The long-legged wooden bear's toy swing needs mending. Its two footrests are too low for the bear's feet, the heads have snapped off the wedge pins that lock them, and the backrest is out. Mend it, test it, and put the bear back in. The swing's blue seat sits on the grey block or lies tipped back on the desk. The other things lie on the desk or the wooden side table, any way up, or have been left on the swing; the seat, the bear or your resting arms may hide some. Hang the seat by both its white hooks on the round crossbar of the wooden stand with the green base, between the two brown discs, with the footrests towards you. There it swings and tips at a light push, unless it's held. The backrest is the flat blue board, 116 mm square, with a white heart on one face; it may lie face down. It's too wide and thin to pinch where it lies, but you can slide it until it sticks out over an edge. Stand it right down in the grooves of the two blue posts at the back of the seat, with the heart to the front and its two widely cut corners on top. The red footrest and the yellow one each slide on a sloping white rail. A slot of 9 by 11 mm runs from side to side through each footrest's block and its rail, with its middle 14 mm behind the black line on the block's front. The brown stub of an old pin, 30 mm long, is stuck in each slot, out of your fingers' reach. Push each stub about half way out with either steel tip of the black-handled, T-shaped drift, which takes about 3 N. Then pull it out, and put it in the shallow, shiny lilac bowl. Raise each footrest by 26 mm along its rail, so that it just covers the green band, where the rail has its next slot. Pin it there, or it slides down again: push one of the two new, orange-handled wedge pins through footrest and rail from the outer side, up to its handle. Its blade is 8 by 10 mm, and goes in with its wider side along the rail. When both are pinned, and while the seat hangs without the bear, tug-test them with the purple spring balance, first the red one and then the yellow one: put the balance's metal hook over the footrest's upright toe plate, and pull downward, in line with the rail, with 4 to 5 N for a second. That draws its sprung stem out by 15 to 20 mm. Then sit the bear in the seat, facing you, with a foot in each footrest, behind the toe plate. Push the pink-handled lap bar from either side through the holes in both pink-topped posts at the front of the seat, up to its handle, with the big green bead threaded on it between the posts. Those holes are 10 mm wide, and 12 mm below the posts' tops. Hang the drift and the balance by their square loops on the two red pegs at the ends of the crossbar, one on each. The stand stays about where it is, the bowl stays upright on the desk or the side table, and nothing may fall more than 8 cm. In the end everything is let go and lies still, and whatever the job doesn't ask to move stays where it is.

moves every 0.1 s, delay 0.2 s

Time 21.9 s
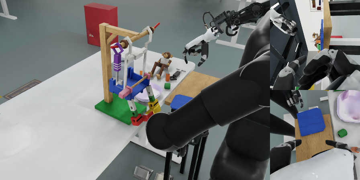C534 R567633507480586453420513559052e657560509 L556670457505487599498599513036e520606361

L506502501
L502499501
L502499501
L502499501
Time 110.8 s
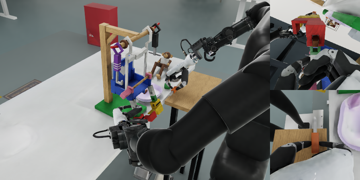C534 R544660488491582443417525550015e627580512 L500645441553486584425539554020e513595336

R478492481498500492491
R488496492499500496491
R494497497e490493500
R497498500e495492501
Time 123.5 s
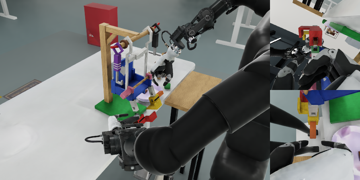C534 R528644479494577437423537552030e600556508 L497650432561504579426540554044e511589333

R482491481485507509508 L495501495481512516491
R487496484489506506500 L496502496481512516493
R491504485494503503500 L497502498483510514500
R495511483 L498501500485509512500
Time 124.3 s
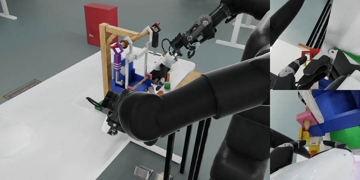C534 R518644465478560423424538552038e598563508 L496655427566559546426540554034e504577341

R500501500500501499483
R501501500500500499486
R501501500500500500486
R501501500500500500486
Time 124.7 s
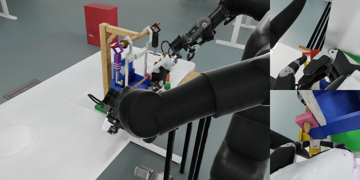C534 R518645464478560423424539552020e597564507 L496655427566560546426540554034e504577342

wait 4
L505503505
L510506509
L513507511
L513507510
L510506507
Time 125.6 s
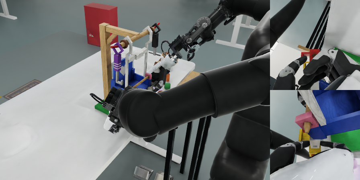C534 R518645464478560423424539552020e597564507 L498656430566560546426540554034e504578344

L508506505499500500500
L505504502499500501469
L504502500500500500469
L502502499500500500495
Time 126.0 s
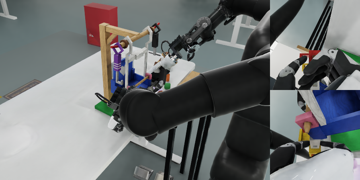C534 R518645464478560423424539552020e597564507 L501658433566560546426540554009e504579346

L501502498
L501501498
L501501498
L501501499
hold
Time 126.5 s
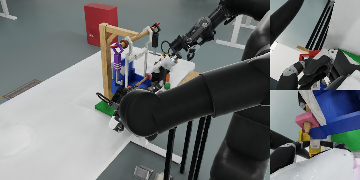C534 R518645464478560423424539552020e597564507 L501658433565560546426539554007e504579346

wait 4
L498501495
L495501491
L492501488
L489501486
R499500502 L490499482500499499499
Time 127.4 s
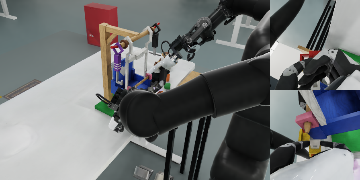C534 R518644464478560423423539551020e597564507 L501658431566559546426539555007e504579344

L491497478502500498499
R500500501500501500538 L506483481510502493499
R500500500500500500538 L522472484516505487499
R500500500500500500524 L533465494519506481499
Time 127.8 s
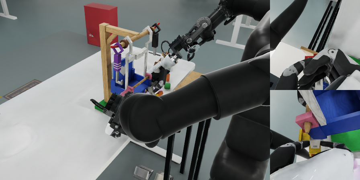C534 R518645464478560423424538552022e597564507 L501655424570553547430540559007e505577337

R498498500500500500507 L536464503519505479499
R501492508 L536467505519504481499
R503486516 L533472501518503483499
R512484516500498504500 L524481499514501487499
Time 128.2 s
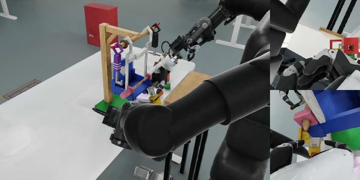C534 R519645465479560423424540552044e599564508 L517641424585517550447538576007e508577329

R520486510500496507500 L516488500510500491499
R528491500503493514496 L507494501505500495499
R530494492507490522500 L501497501
R527496484508488523500 L497498502
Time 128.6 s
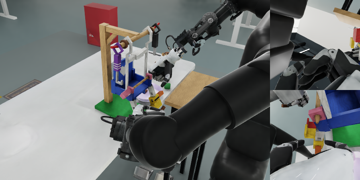C534 R525639469476559423417528548044e606561511 L525636423587497550454534582007e510580327

R520495483509488523500 L497498502
R513492480510488524492 L498498502
R511492477510488524492e512522501 L498497502
R508492470510486523493e508525499 L498498502
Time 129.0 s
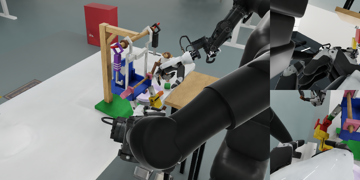C534 R534636463468561427406489533044e614566513 L524635423587497550454534582007e510580327

R505491468509486523500 L499499501
R500490460509485523500
R496491457509487523500
R491493455508489520500
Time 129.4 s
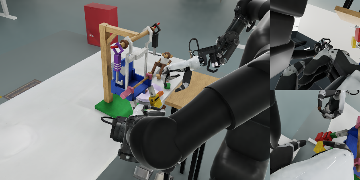C534 R536632450463560429412453507037e617577512 L524635423587496550454534582007e510581327

R486494456507491517500
R486495466505493512500
R488497476503496508500
R492499489502499504500e500515492
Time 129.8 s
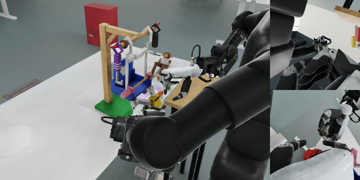C534 R532630433458558430427433488037e616589507 L524635423587496550454534582007e510581327

R497499495e505510496
hold
hold
hold
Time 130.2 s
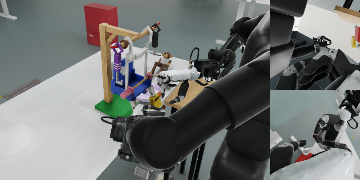C534 R530631430457558431429431487037e614594504 L524635423587496550454534582007e510581327

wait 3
R497504494501500500500
R494510488502501500500
R494511487502502500500e501520487
R496511488e506522486
R496507493500502500500
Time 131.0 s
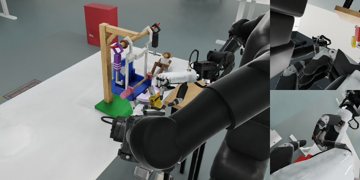C534 R528633426456560433429431485036e613596502 L524635423587496550454534582007e510581327

R497506495
R498503498500501500467
R499501500500501500467e506507496
R500500500500500500494e506506497
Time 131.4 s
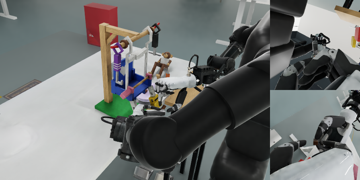C534 R527635424455560434429431486010e614601499 L524635423587496550454534582007e510581327

hold
hold
hold
hold
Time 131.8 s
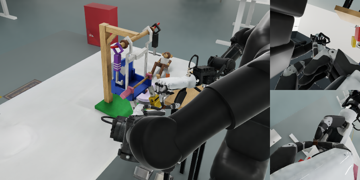C534 R527635424455560434429431486010e615603498 L524635424587496550454533582007e510581327

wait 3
L500500500500500500533
L500500500500500500533
L500500500500500501519
L500500500500500501505
hold
hold
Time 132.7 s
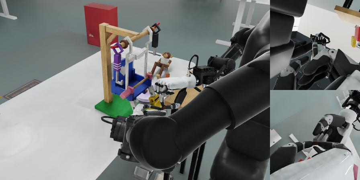C534 R527635424455560434429431486010e615603498 L524635424587497550454533582026e510580327

hold
L493500496
L486501492
R509502507502499498496 L479502487
R517504514503498497496e525500505 L477502485
R525506529506496496496e533491513 L478502480
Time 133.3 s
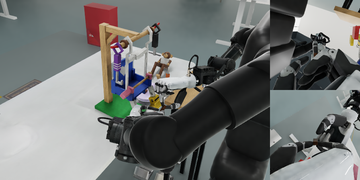C534 R528636425456561434429432485010e618602499 L520635421587497549454533583026e510580326

R528508541509496495496 L481501476
R523508554516495496496 L486502478
R517507560519494497496 L489503483
R509507565523495497496 L495503491
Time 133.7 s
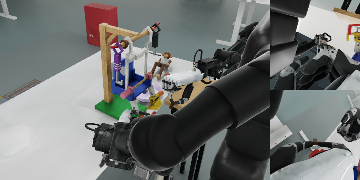C534 R539639440465572440426439471010e627595505 L512635413587497550454532583026e510579325

R504507566525496498496 L499502496e504506496
R499506565527498498496e506473510 L502502498e505507495
R497508565529499497496 L503503497
R486510559530500497496 L503503498
